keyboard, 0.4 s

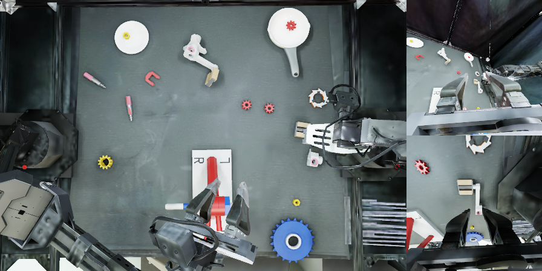R 300 763 17, -4 100 -7, 99 3 -16, 29. L 41 508 -60, 35 31 88, 81 -58 -11, 44. Camera 832, -1 100 6, 100 1 0

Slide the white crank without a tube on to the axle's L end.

-
